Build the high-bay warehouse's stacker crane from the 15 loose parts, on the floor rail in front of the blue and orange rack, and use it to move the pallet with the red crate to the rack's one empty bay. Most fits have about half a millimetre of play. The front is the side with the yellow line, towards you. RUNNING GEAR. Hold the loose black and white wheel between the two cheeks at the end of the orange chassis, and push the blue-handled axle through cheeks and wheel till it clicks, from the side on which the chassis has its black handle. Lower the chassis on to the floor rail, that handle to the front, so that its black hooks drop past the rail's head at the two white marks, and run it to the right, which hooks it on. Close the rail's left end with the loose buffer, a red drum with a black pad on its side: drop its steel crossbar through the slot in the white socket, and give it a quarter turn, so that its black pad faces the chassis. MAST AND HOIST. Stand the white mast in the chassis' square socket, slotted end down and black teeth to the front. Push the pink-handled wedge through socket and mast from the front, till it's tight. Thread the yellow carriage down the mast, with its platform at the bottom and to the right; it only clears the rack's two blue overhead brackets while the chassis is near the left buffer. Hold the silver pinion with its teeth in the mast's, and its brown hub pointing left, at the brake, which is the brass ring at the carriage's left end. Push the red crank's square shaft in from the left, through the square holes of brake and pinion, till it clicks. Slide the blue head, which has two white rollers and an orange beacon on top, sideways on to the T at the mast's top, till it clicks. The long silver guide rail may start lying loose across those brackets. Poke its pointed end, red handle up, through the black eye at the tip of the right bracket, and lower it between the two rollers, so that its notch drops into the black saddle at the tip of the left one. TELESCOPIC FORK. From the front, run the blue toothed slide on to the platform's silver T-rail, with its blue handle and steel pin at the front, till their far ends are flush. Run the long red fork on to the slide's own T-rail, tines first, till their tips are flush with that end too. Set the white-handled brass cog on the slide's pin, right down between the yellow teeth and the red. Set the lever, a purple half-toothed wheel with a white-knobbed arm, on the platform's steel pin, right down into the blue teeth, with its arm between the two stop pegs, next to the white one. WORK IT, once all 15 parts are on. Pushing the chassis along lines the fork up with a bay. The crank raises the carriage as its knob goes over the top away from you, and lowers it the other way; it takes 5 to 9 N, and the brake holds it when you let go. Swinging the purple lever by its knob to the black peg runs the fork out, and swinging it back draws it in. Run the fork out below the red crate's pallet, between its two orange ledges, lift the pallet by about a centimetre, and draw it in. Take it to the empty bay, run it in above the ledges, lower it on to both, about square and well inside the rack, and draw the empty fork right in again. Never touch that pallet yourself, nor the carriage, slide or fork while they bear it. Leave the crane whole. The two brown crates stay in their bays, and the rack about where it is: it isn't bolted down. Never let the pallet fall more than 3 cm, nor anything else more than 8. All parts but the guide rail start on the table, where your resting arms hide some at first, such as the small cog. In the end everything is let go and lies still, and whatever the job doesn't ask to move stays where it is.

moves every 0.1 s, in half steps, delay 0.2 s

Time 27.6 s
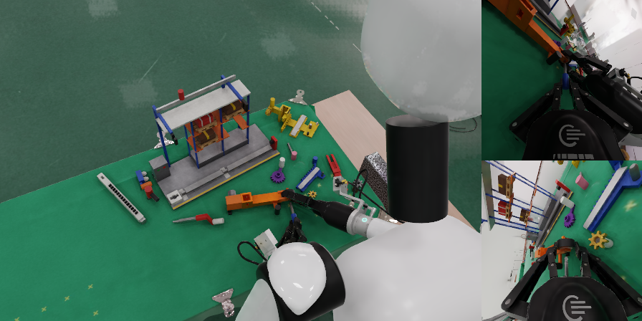C555 R536794421431540560557582510044e629714324 L540793398524534591564424511016e498712285

hold
hold
hold
hold
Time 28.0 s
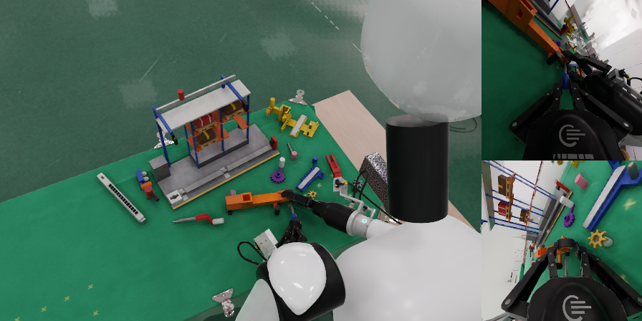C555 R536794421431540560556582510044e629714324 L540793398524534591564424511016e498712285

hold
hold
hold
hold
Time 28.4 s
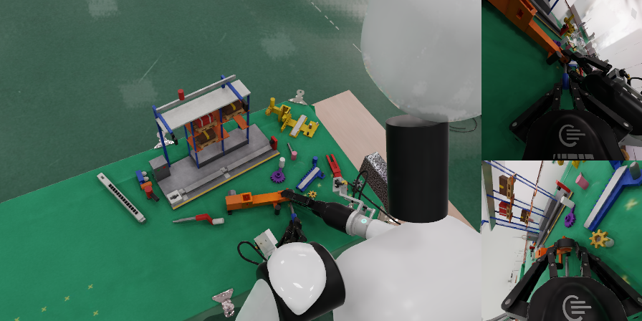C555 R535793421431540561556582510044e629714324 L540793398524534591564424511016e498712286

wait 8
L499500506
L498502512500498498490
L497502514
L500498512
L498498510
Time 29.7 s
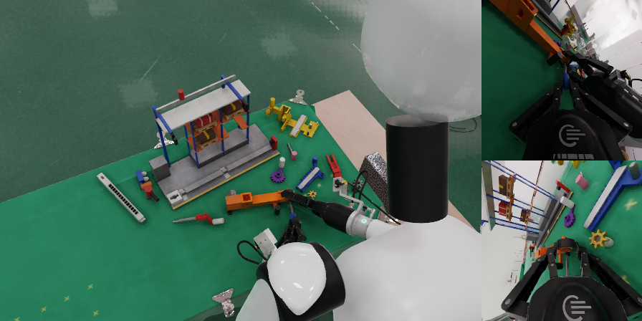C555 R535793421431540561556582510044e629714324 L540794399524534591563424512016e499712286

L498500510
L499500508
L500498512
L497500514
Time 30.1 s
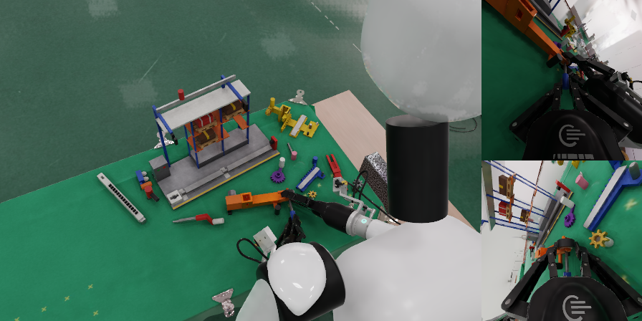C555 R535793421431540561556582510044e629714324 L540794401523533591563423512016e499713288

L498498512
L498500512
L497500514
L496500511
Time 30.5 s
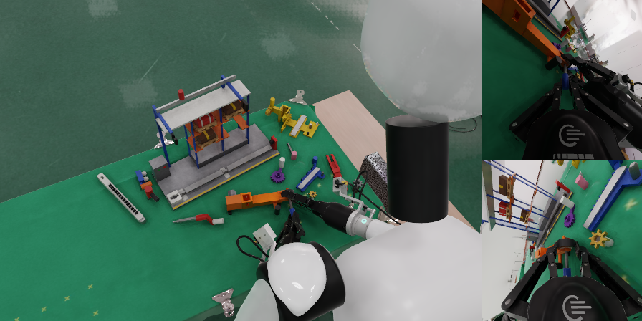C555 R535793421431540561556582510044e629714324 L540793403524533591563423511016e499713289

L498500512
L497500514
L498500512
L498500512
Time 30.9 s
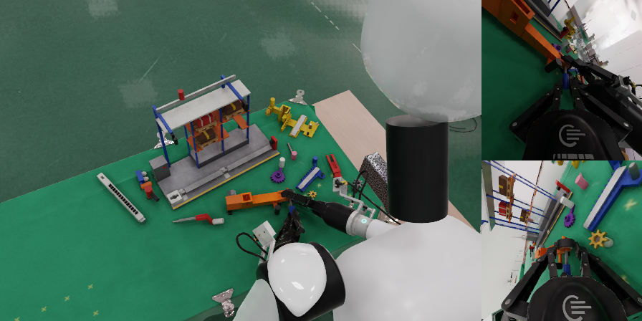C555 R535793421431540561556582510044e629714324 L539793405524533591563423512016e499713290

L497500514
L498500512
L498500512
L497500514
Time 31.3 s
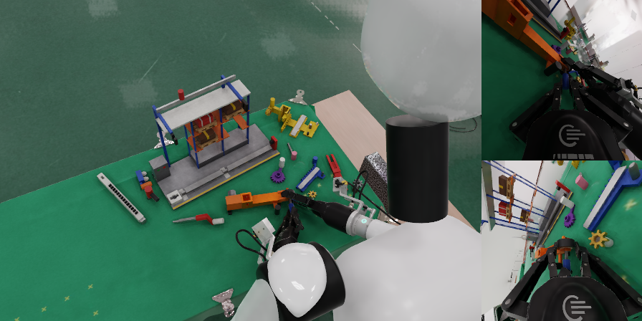C555 R535793421431540561556582510044e629714324 L539793408523533591563423512016e499713292

L498500512
L499500506
hold
hold
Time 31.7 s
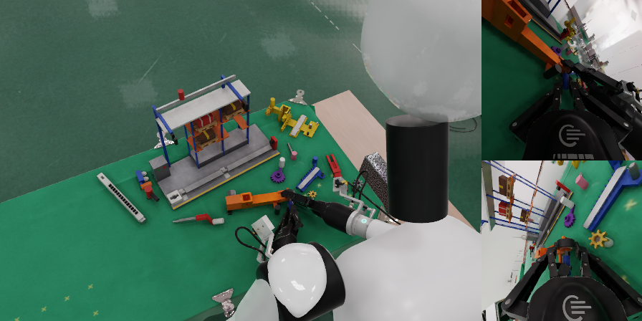C555 R535793421431540561556582510044e629714324 L539793409523533591563423512016e499713293

hold
L499500506
L498500510502500498490
L497500514
L497498514
L494496511
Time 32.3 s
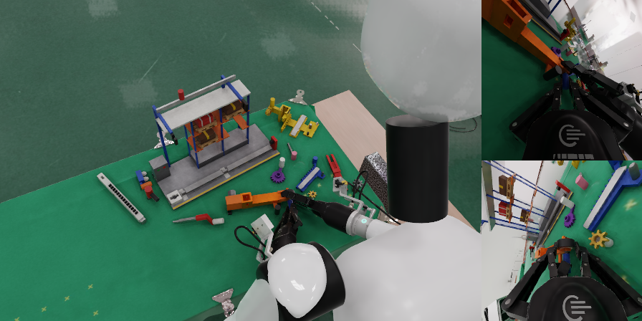C555 R535793421431540561556582510044e629714324 L538794411524532592562423511016e500713295

L492494511
L492494509
L488490510
L483488513
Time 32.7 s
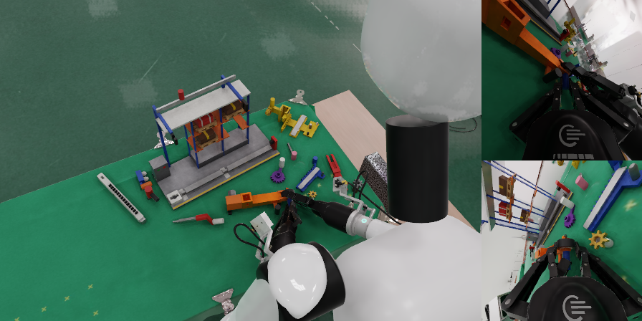C555 R535793421431540561556582510044e629714324 L538794412524533591563423511016e499713296

L483488513
L485490514
L486490512
R501502496 L486490512
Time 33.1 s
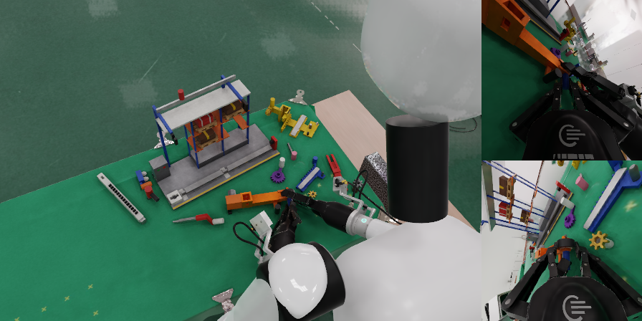C555 R535793422431540561556582510044e629714324 L538793412525533591563423511016e498713296

R501502496 L486490512
R501502496 L486490512
R501502496 L486490512
R501502496 L486490512
R501502496 L486490512
R501502496500500500514 L486490512
R501502496500500500510 L486490512
R501502496500500502508 L486490512
L493494505
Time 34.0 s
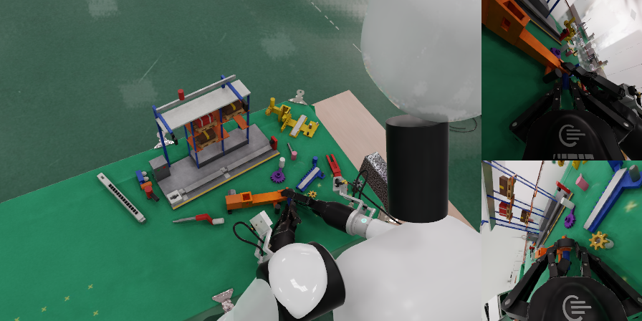C555 R535793421431540561556582510048e629714324 L538793413525533591563423511016e498713296

R503500505 L495496503
R503500505 L497496504
R504502503 L500496502
R523490484 L500496502
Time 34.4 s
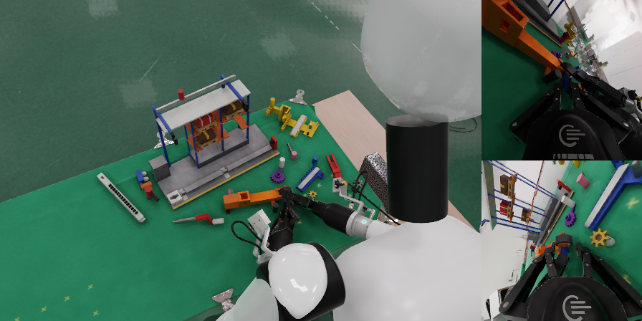C555 R535793421431539560556582511052e629714324 L536793414524533591563423511016e498713296

R543478467
R532464469509486494500
R511452486518474489500
R498442502525468488500
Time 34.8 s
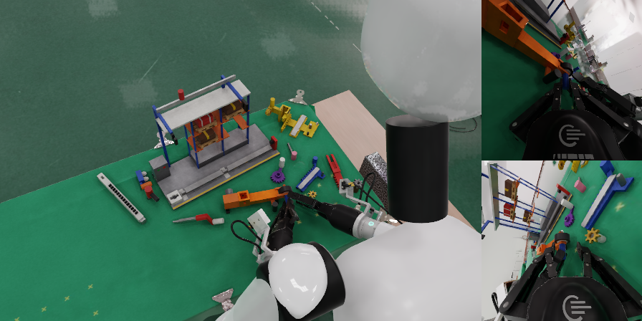C555 R540790418431539560556582512052e634712321 L536792414524532592563423511016e497713296

R496448501525466486500
R494448501525466488500e568476570
R491446502525466488500
R493448503524468490500
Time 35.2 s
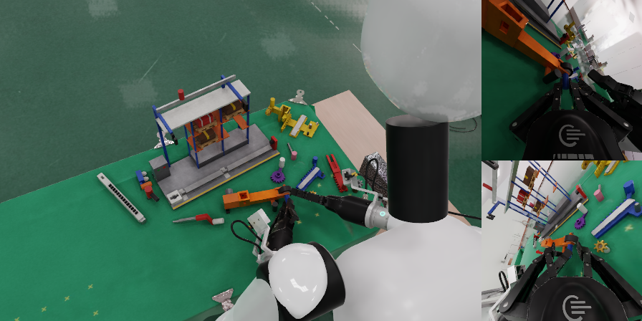C555 R540780417422537551558573535052e647709329 L536792414524532592563423511016e497713296

R493446505526466493500
R493448503526466493500
R493450505526466491500
R488458508527468489500
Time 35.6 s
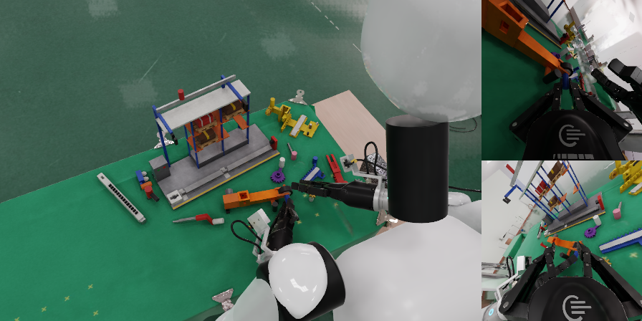C555 R539770419415535539552562559052e657704343 L536792414524532592563423511016e497713296

R483462515527468489500
R479472525527470487500
R480480533529472485500
R477486536529474485500
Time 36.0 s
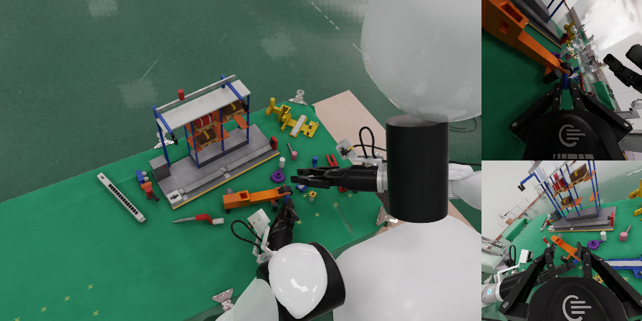C555 R537763421410536527542545579052e660699357 L536792414524532592563423511016e497713296

R475490538530476483500
R472490540529474487500
R475490536528474491500
R482494521517482497500
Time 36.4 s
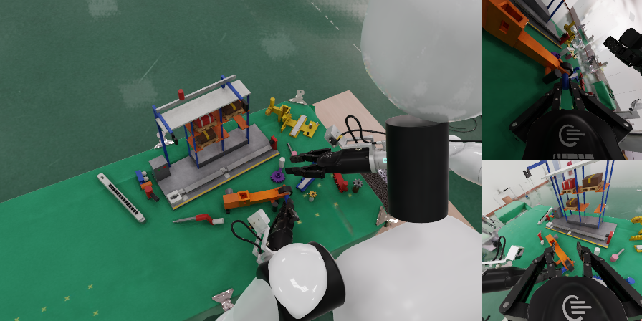C555 R532761429411541519530524592052e657695371 L536792414524532592563423511016e497713296

R480500508513480498500
R482510507514478499500
R481502513514480499500
R483504503510482500500
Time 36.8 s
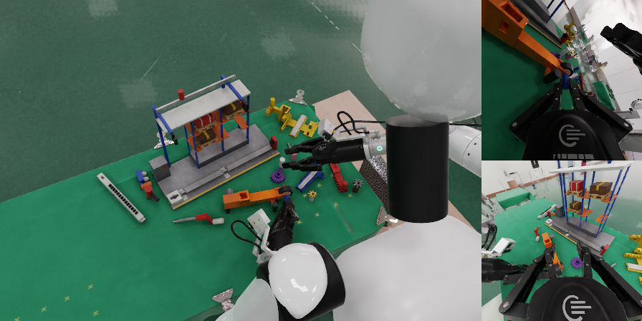C555 R530761435410542512518509598052e650695379 L536792414524532592563423511016e497713296

R487506502510484500500
R490510498506486499500
R488506498506486499500
R488506500508486500500
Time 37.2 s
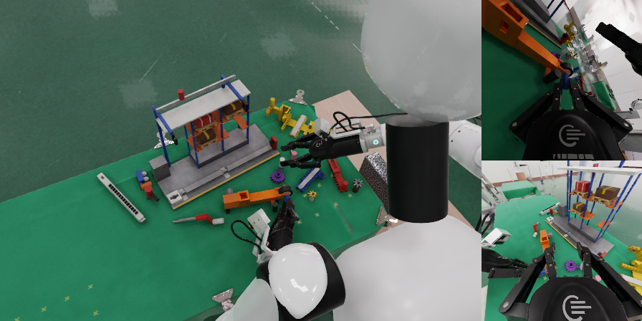C555 R528763437410543506507501600052e641695387 L536792414524532592563423511016e497713296

R490504498506490499500
R491500492
R496498491
R498500491
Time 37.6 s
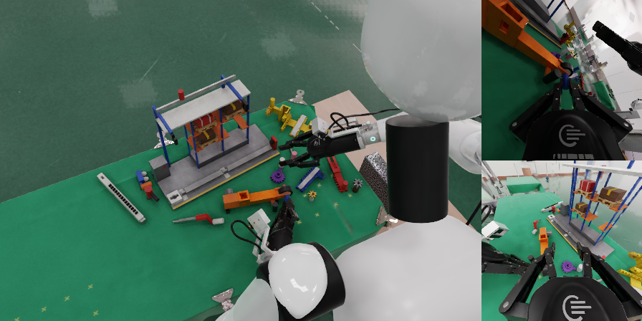C555 R527764439410543503501496600052e634694392 L536792414524532592563423511016e497713296

R500502492
R500502492
R499500494
R501500496
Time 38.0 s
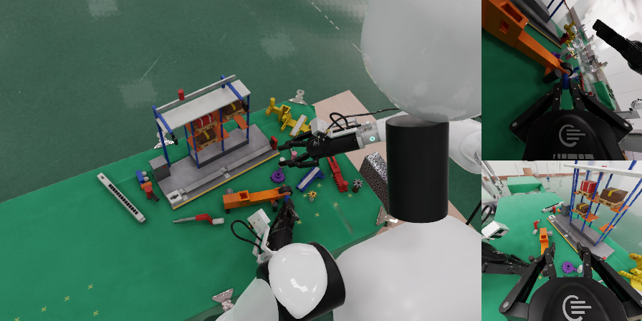C555 R526764438410543502500495600052e634694392 L536792414524532592563423511016e497713296

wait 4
L507504493
L515508486498502500490
L512508488
L507502497
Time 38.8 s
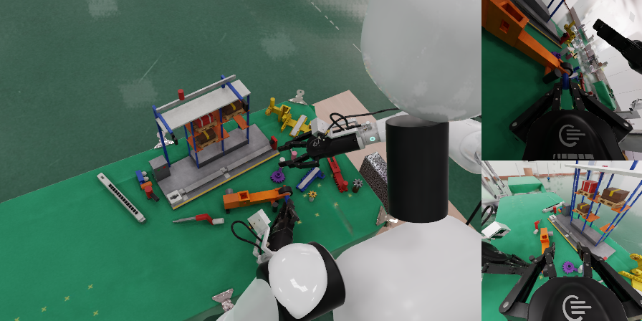C555 R526764438410543501500496600052e634694392 L537793413524532592563423511016e498713296

L500500500500500500514
L500498502500500500512
L500498502500500500510
L496504499
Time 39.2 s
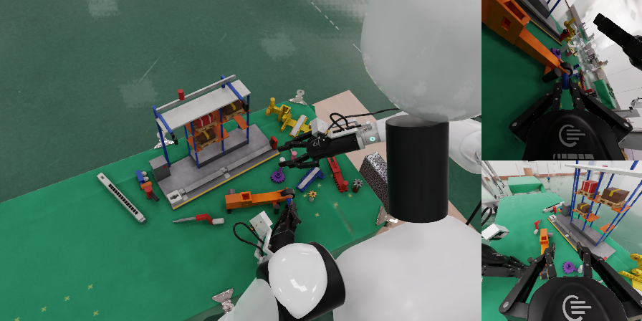C555 R527764438410543501500496600052e634694392 L538793412525533591563423511020e498713296

L496504497
L498504498
hold
L494494477
L486484453
L484474434498504512540
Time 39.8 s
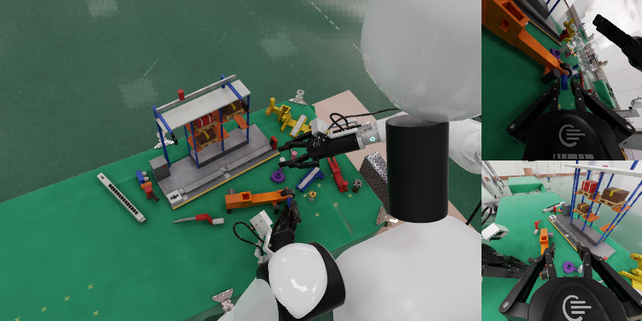C555 R527764437410543501500496600052e634694392 L538792412525533591563423510026e497712294

L489464431497508526540
L485462440496508530540
L477468447496506530540
L453478469498498530531
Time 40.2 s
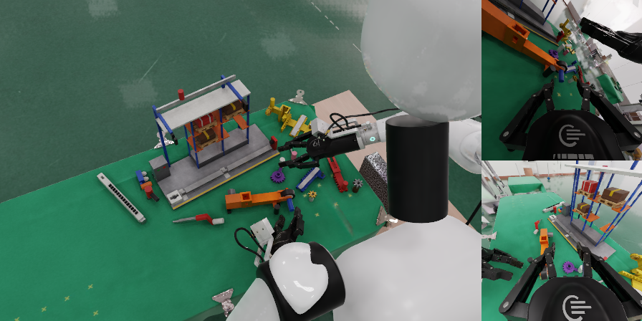C555 R527764437410543501500496600052e634694392 L536786401524536590573433507062e490708280

L436486484500492533518
L425492498502488531505
L430490503503488527500e529500475
L450494505503490517500
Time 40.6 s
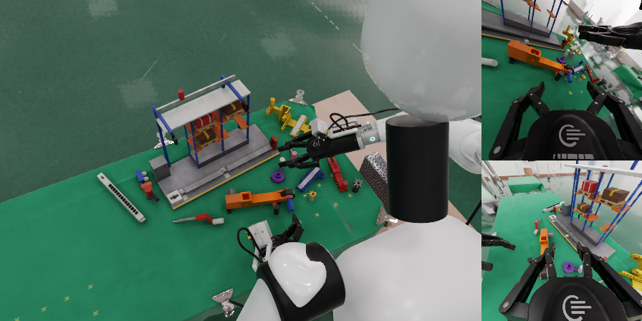C555 R527764437410543501500496600052e634694392 L526782395513541590588453508098e491704266

L450494509501490516500
L437496513501490527500
L455496510501492516500
L468506520497496516500
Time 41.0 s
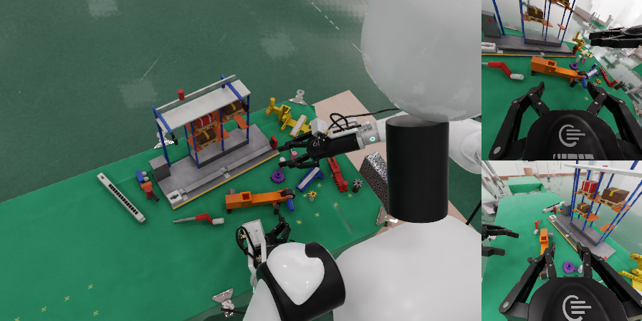C555 R527764437410543501500496600052e634694392 L513781396500541591594470513098e496704263

L466514530492498521500
L467508535495498517500
L486504520497498507500e516510511
L487506516497500507500
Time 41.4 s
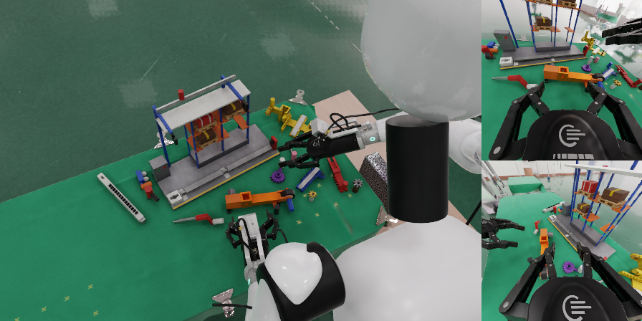C555 R527764437410543501500496600052e634694392 L505782401492543590598485516098e503706263

L488506518497498506500
L486504520497498507500
L491506517497498506500
L493504513497498504500
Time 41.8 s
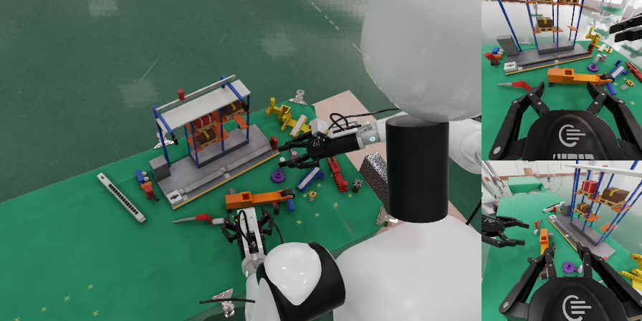C555 R527764437410543501500496600052e634694392 L501784404488545589598493516098e507708266

L493504513497500504500
L494504511497500504500e514506511
L492502513499500506500e512506512
L494500511
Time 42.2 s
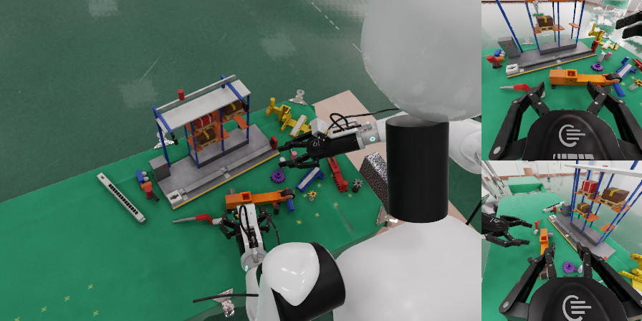C555 R527764437410543501500496600052e634694392 L499785406486546588599499516098e513709268

L499500506
hold
hold
hold
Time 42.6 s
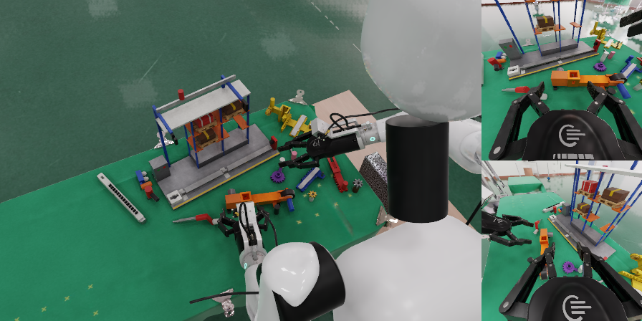C555 R527764437410543501500496600052e634694392 L498786408485546587599500517098e514710270

hold
L498510522496502499500e530510524
L492522541490504498500e520516544
L496514532494504499500
L496510520
L499514518
L499508516496500501460
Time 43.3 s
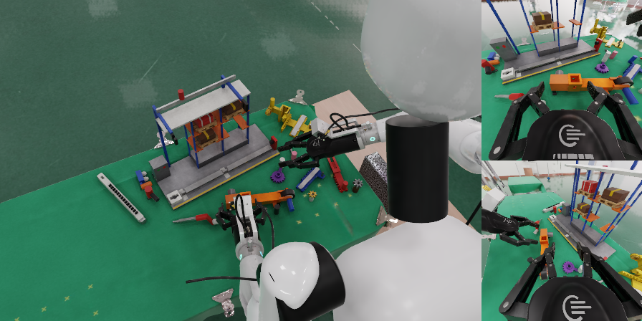C555 R527764437410543501499496600052e634694392 L497788413488548587599499514098e516712275

L499500508498498500460
L500500500498498502460
L500500500498498502460
L500500500496500501460
